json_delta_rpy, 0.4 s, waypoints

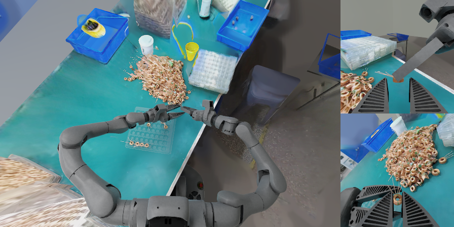R 577 -80 104, 53 67 -52, 36 -74 -58, 18. L 573 -63 88, 40 -85 -35, -90 -43 0, 49. Camera 51 5 1143, 42 0 -91, 3 -100 1

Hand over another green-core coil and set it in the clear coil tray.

{"right": {"position": {"x": 1.3, "y": -1.4, "z": 1.9}, "rotation": {"roll": 0.0, "pitch": -0.2, "yaw": -0.3}, "grip": 0.05}, "left": {"position": {"x": 2.9, "y": -0.4, "z": 2.8}, "rotation": {"roll": -0.3, "pitch": -0.3, "yaw": 0.3}, "grip": 0.42}}
